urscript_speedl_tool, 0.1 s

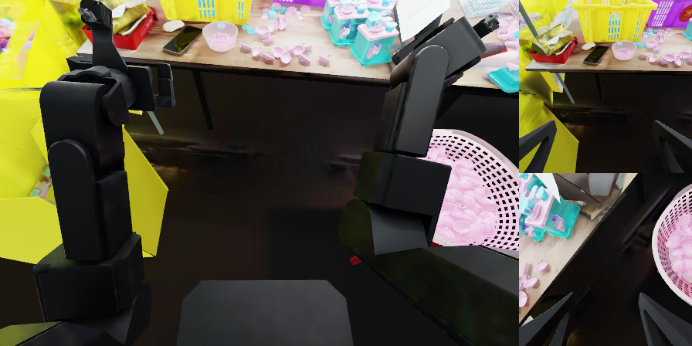R 340 329 439, 29 74 61, 56 39 -73, 64. L -213 273 364, -2 40 91, 100 7 -1, 99. Base. Camera 483, 1 87 50, 100 -1 0

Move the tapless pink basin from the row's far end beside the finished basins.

speedl(in_tool([0.000, 0.000, 0.000, 0.00, 0.00, 0.00]), a=5) # right
rq_move(93) # right
speedl(in_tool([0.000, 0.000, 0.000, 0.00, 0.00, 0.00]), a=5) # left
rq_move(3) # left
set_base([0.048, 0.016, 0.02])
